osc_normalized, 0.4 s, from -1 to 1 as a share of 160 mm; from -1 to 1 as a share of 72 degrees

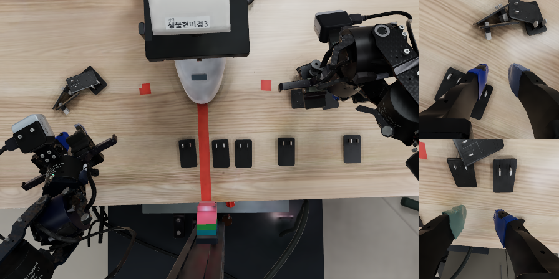R 257 -193 71, -8 2 -100, 10 -99 -2, 30. L 208 224 50, 63 20 -75, 42 -90 12, 22. Camera 154 -29 714, 6 3 -100, -2 -100 -3

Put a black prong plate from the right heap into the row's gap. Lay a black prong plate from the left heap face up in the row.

[0.113, -0.106, 0.023, 0.006, -0.126, 0.021, 0.43, 0.038, -0.022, -0.013, 0.162, -0.105, 0.136, 0.59]
